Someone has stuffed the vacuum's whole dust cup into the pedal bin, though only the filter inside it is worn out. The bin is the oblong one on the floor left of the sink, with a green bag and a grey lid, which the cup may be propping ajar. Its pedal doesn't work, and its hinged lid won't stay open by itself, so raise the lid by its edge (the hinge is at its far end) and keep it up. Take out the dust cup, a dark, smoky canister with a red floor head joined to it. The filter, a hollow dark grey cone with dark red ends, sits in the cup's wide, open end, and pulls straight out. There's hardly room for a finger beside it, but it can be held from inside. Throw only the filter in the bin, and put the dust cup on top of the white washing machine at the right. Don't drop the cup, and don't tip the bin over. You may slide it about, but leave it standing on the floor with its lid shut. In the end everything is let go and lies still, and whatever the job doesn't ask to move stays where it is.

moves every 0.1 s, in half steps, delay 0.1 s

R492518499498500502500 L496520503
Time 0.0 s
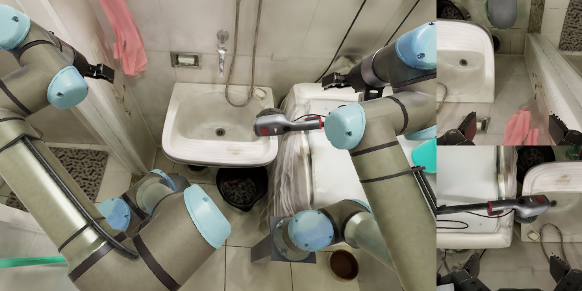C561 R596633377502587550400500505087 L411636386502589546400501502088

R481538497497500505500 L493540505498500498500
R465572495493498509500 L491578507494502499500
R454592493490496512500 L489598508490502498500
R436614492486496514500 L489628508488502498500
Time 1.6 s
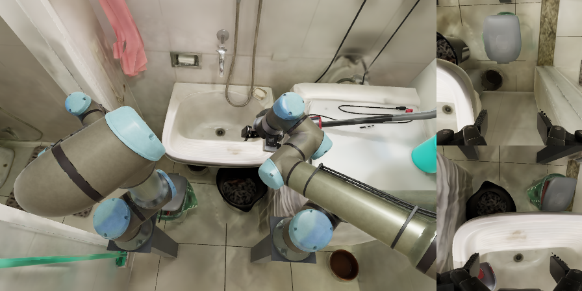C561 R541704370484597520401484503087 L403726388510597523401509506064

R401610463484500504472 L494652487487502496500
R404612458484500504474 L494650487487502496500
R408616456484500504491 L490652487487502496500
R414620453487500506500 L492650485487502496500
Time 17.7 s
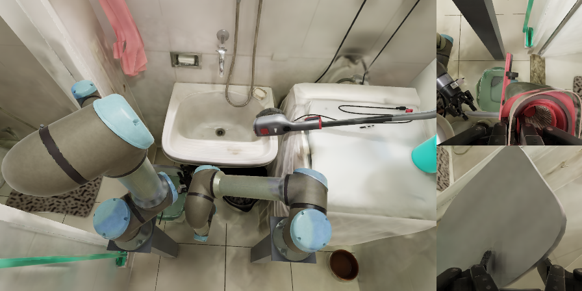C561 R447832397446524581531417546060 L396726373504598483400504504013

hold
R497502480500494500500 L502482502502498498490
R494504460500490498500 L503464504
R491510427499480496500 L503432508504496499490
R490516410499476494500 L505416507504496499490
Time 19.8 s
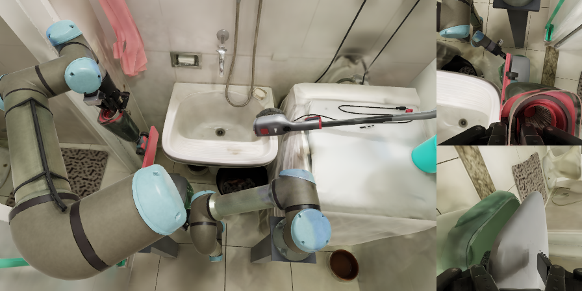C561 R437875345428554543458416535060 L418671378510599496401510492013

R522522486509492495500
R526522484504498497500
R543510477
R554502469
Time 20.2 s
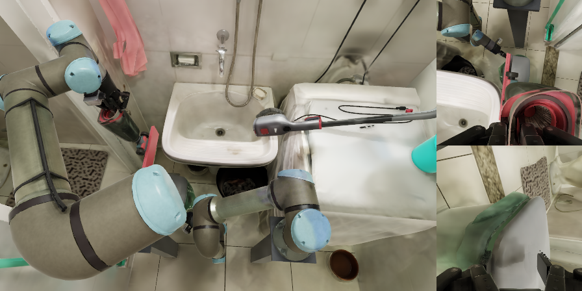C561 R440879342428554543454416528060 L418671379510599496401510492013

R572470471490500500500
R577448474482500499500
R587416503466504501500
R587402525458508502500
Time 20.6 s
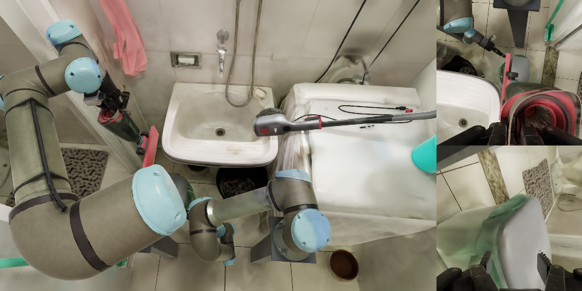C561 R453873337428558539454419535060 L418671379510599496401510492013

R595396550452512503500
R595400552454514503500
R599402550456516503500
R599400541456518503500
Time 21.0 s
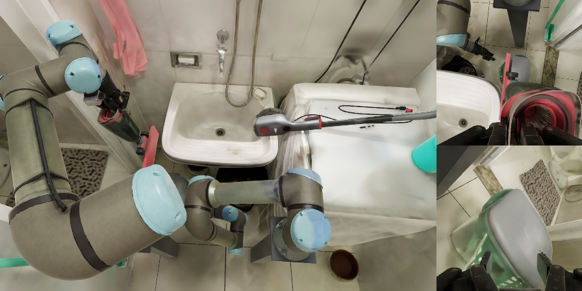C561 R470854345429566526459431560060 L418671379510599496401510492013

R596392522454516501527
R592386508452516501527
R576374484451512499525
R565370474451512499512
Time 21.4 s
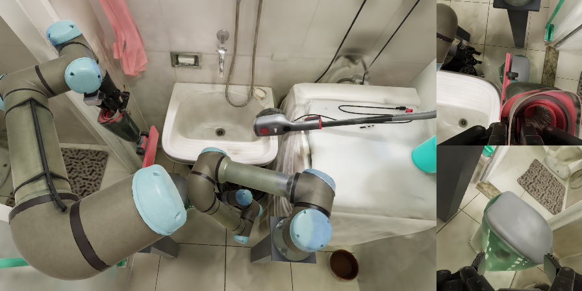C561 R487835348431571513466452581081 L418671379510599496401510492013

R540364457455508499500
R525362454457508499500
R503360451463506498500
R493360457465506499500
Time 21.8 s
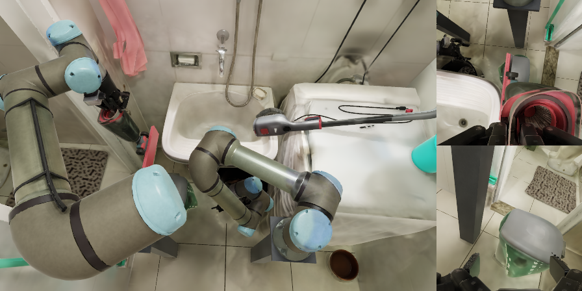C561 R494810341432573496471477593087 L418671379510599496401510492013

R476360463472504502500
R467360467474504504500
R451360481481506509500
R444362490483506511500
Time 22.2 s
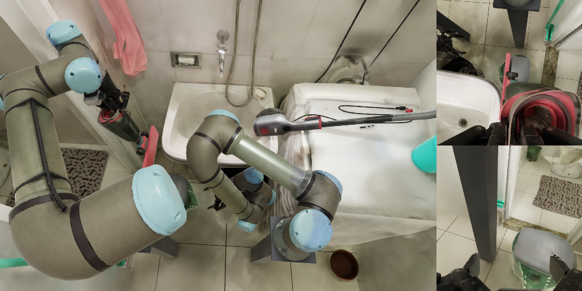C561 R490784334430570486474494596087 L418671379510599496401510492013

R434366508490508516500
R432368519493510517500
R428374533495512521500
R428378544495512521500
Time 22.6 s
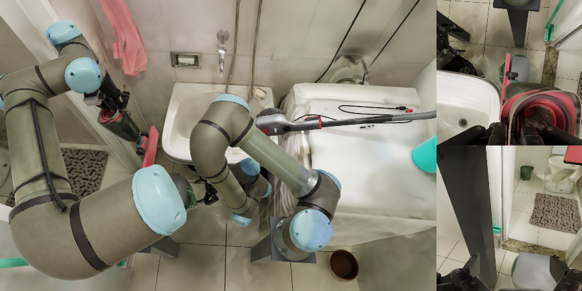C561 R478759336423562485479498598087 L418671379510599496401510492013

R427380554497512523500
R430380559499512522500
R433382567500514524500
R436382573499514522500
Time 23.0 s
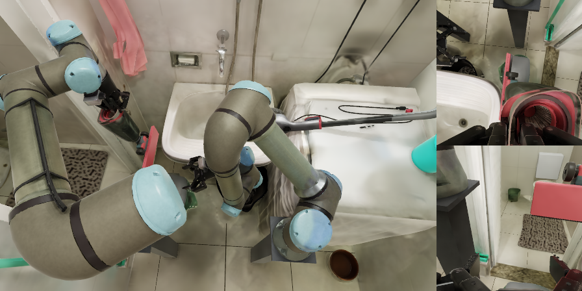C561 R465737346414550491487496599087 L418671379510599496401510492013

R441384578499514522500
R443382580499512520500
R448386581497512519500
R450388583497512517500
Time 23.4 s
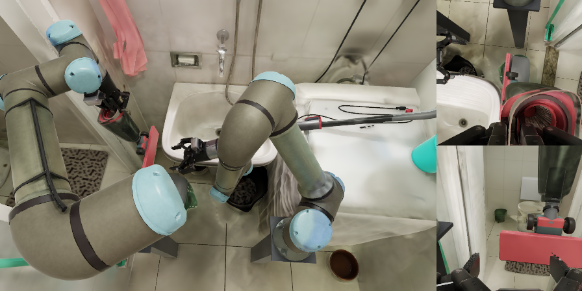C561 R454716360407537498496496600087 L418671379510599496401510492013

R455404578496510515500
R458420569496510511500
R469446551495506507500
R478458538495506505500
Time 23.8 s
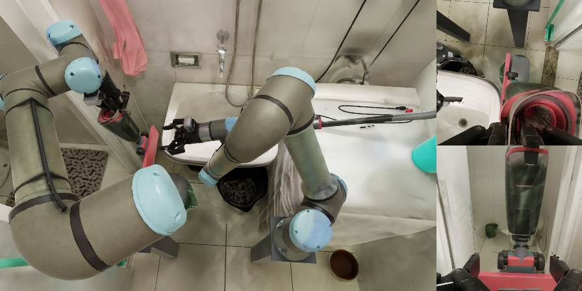C561 R445699373404529503503498600087 L418671379510599496401510492013

R489482520
R495492509
hold
hold
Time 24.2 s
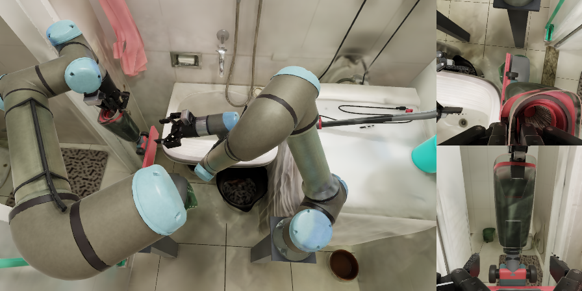C561 R443695376404528504505500600087 L418671379510599496401510492013

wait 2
R482506503
R464510502
R436516502
R422520504
R420522504
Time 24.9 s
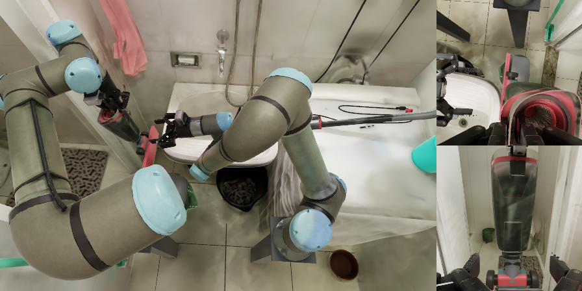C561 R436697377404528504505500600087 L418671379510599496401510492013

R428520503
R439518501
R443516501
R448518502
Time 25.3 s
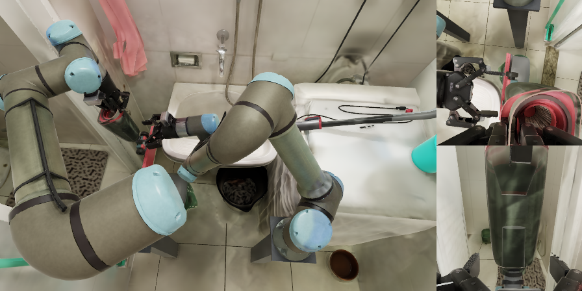C561 R423700378404528504505500600087 L418671379510599496401510492013

R445518500
R452516501
R458514500
R476508502498500500460
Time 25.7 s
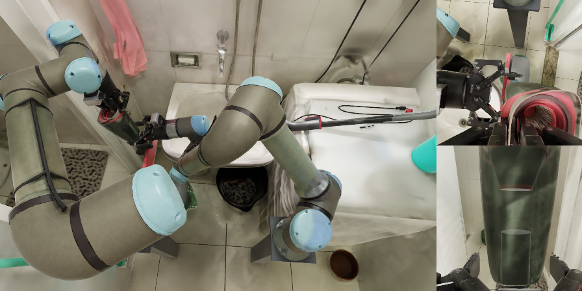C561 R414703378404528504505500600087 L418671379510599496401510492013

R488504500498500500460
R498502498500500498460
R500502498500500498460
R500502498500500500460
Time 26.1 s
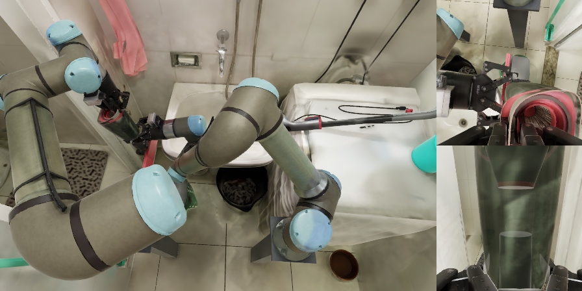C561 R412704378404528504505501600065 L418671379510599496401510492013

R500502498500500500460
R500502498500500500460
hold
hold
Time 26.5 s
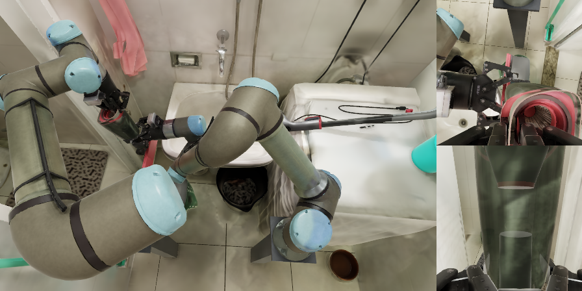C561 R412704378404528505505501600065 L418671378510599496401510492013

hold
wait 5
L500500500500500500526
L500500500500500500525
L500500500500500500525
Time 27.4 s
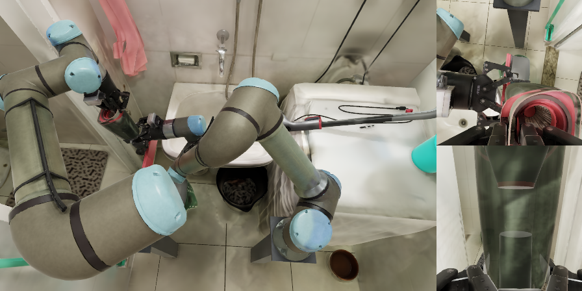C561 R412704378404528505505501600065 L418671379510599496401510492018

L500500498500500500516
hold
hold
hold
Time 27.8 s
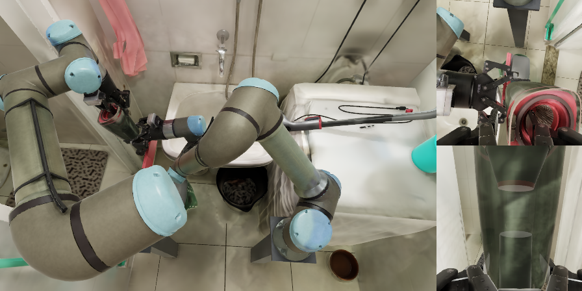C561 R412704378404528504505501600065 L418671379510599497401510492038

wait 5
L496482501
L494464501
L488438504500500500462
L488430504500500500462
L472444504500498488463
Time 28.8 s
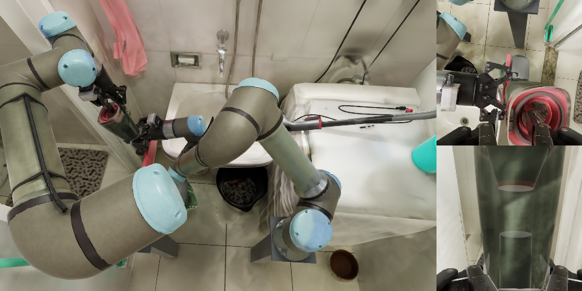C561 R412704378404528504505501600065 L417664379511599496401510492030

L458468502501498478478
L444488503503498467492
L444490503503500467500
L452492503502498471500
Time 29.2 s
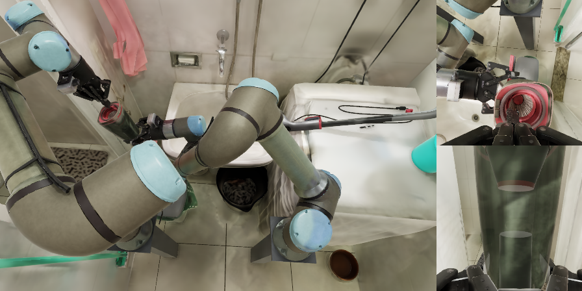C561 R412704378404528504505501600065 L410658379525597497403525491001

L464492504501498480500
L482496501500500490500
L492498501
hold
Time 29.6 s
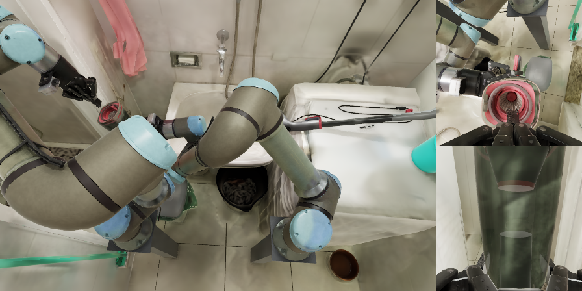C561 R412704378404528504505501600065 L404658379536593497407536491001

hold
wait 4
L506514499500500502500
L514530498501500506500
L521548495501498508500
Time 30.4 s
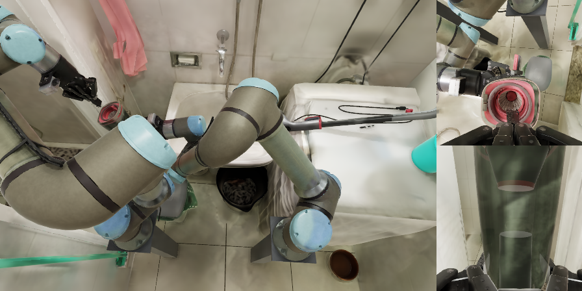C561 R412704378404528504505501600065 L404659379536593497407535491001

L523552494502498510500
L521548495501500508500
L520542497501500506500
L514532498
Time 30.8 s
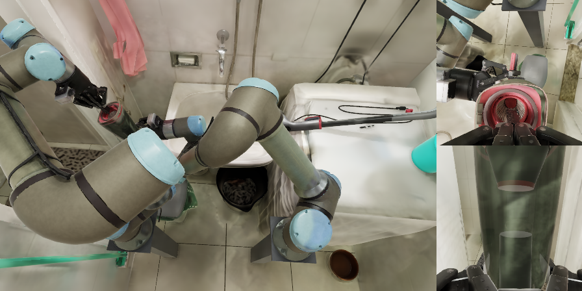C561 R412704378404528504505501600065 L408667379531595498405530491001

L512528498
L508522499
L508522499
L506512499500500500540
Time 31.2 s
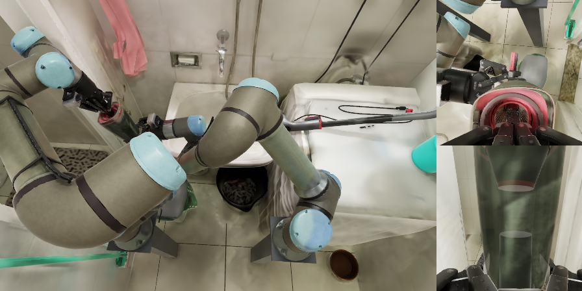C561 R412704378404528504505501600065 L410672378530595499405530491001

L504506499500500500540
L502500500500500500540
L500500500500500500529
L502500498500500500520
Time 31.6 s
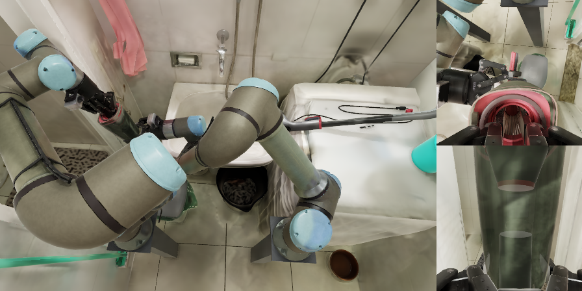C561 R412704378404528504505501600065 L410673378530595499405529491022

L502500498500500500519
L502500498500500500519
L500502500500500500519
L500502500500500500519
L500500500500500500519
L500500500500500500519
L500500500500500500519
L500500500500500500519
L500500500500500500519
L500500500500500500519
L498490500500500500519
L494482501500500500519
L488464502500500500519
L484454500500500500519
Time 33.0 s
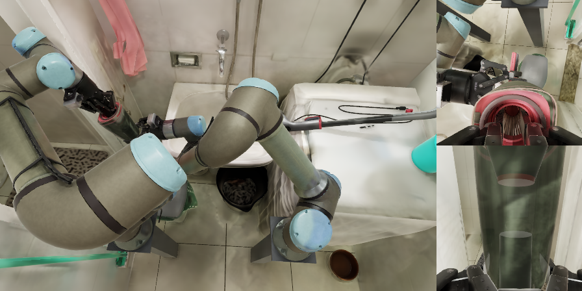C561 R412704378404528504505501600065 L410671378530595499405530491023

L480434501500500500519
L476424502500500500519
L474418504500500500519
L474420502500500500519
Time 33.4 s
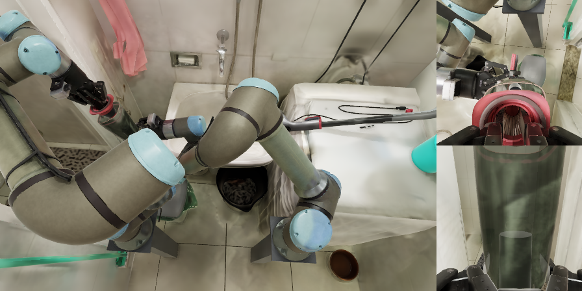C561 R412704378404528504505501600065 L407660378530595498405530491023

L478434501500500500519
L482446501500500500519
L490472502500500500519
L494488501500500500519
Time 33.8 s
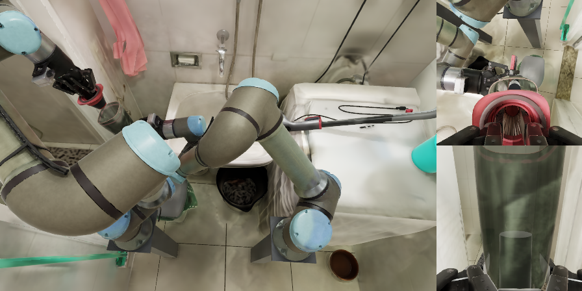C561 R412704378404528504505501600065 L403648379530595498405530491023

L498500500500500500519
L498500500500500500519
L498500500500500500519
L498500500500500500519
R520492499 L498500500500500500519
R540486498 L500500500500500500519
R579476502500498498490 L500500500500500500519
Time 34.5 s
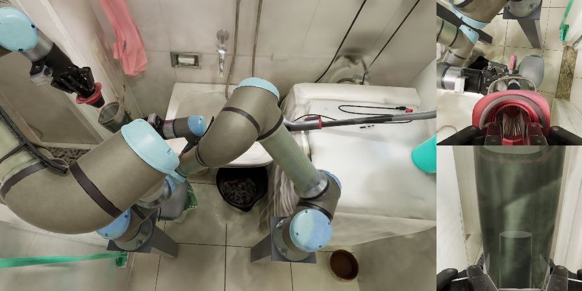C561 R413704378404528504505501600065 L403648379530595498405530491023

R600474505499498494490 L500498500500500500519
R626466517500498486490 L500498500500500500519
R635462524501498482490 L500500500500500500519
R644448528503496479490 L500502500500500500519
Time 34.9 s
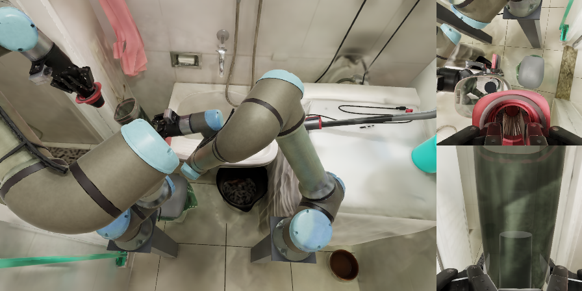C561 R432699379406533503504501600065 L403647379530595498405530491023

R641442523503496481490 L500502500500500500519
R637430519503496483490 L500500500500500500519
R633424520506496485490 L500500500500500500519
R628418519508496487490 L500500500500500500519
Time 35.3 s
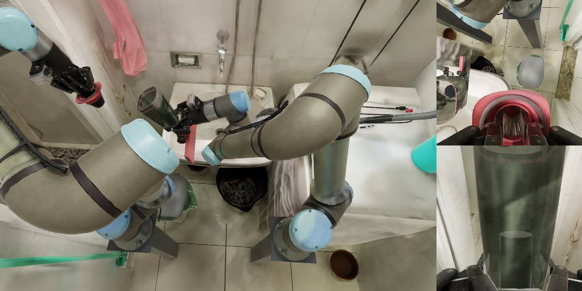C561 R457688384410544502501498600065 L403648379530595498405530491023

R628414519510498488490 L500500500500500500519
R628416517510500488490 L500500500500500500519
R628416517510500486490 L500500500500500500519
R631424512512502484490 L500500500500500500519
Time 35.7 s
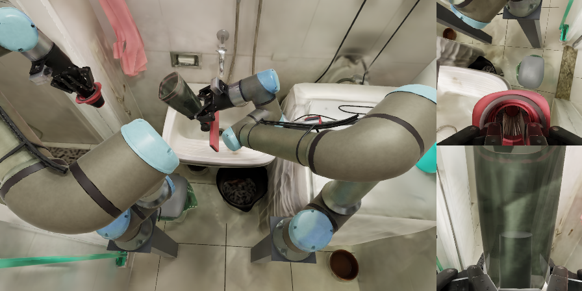C561 R481672387414551504500492600065 L403648379530595498405530491023

R635426511511504482490 L500500500500500500519
R642442504511506480490 L500500500500500500519
R646450502509506478490 L500500500500500500519
R650468491509508478490 L500500500500500500519
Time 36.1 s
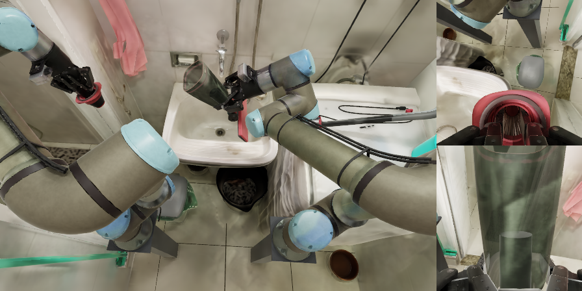C561 R506660389421561510501486599065 L403648379530595498405530491023

R651476485509508476490 L500500500500500500519
R652494475506508475490 L500500500500500500519
R651502469504508473490 L500500500500500500519
R648512461502508475490 L500500500500500500519
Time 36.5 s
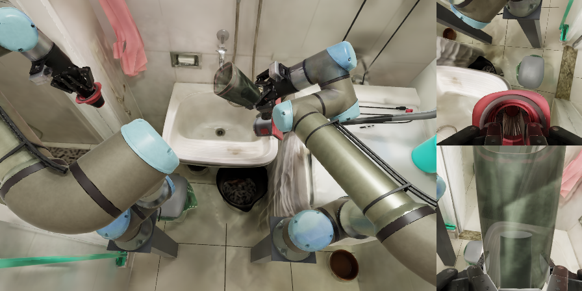C561 R533657385432572516503481598065 L403648379530595498405530491023

R647518457502508475490 L500500500500500500519
R644528451500508476490 L500500500500500500519
R644536447500508476490 L500500500500500500519
R639542444498508476490 L500500500500500500519
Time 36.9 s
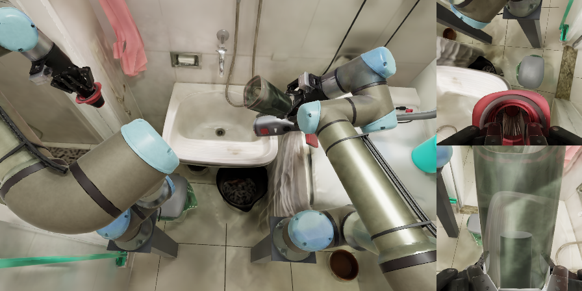C561 R560660377445581520505479598065 L403648379530595498405530491023

R639546442498508476490 L500500500500500500519
R637550442498508476490 L500500500500500500519
R635552441498508476490 L500500500500500500519
R633556443496506476490 L500500500500500500519
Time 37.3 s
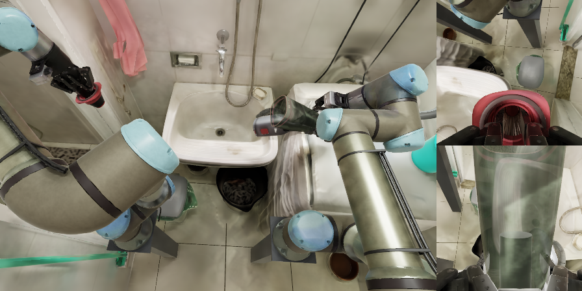C561 R585668367459588522507479597065 L403648379530595498405530491023

R633560445497506478490 L500500500500500500519
R636564451497504478490 L500500500500500500519
R637566455497504478490 L500500500500500500519
R636568461493502479490 L500500500500500500519
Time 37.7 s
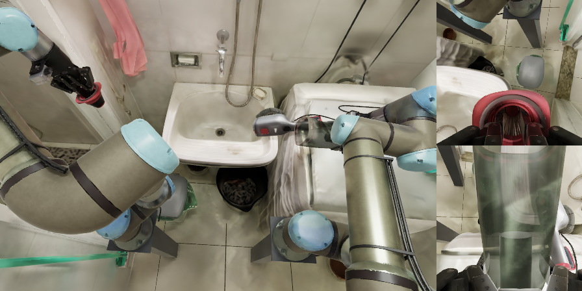C561 R610679357473594522507479598065 L403648379530595498405530491023

R634570463493502479490 L500500500500500500519
R633576469489500481490 L500500500500500500519
R629578472489500483490 L500500500500500500519
R608586481490500489490 L500500500500500500519
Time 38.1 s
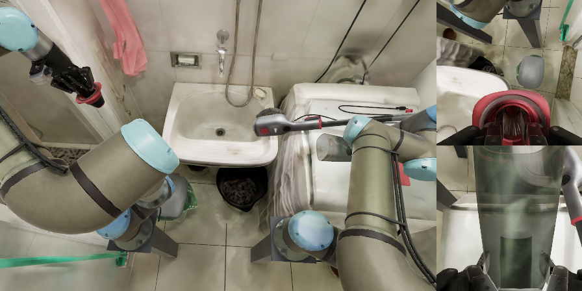C561 R634692351486597517505483598065 L403648379530595498405530491023

R585586487495500493490 L500500500500500500519
R555588491 L500500500500500500519
R542584494 L500500500500500500519
R530582497 L500500500500500500519
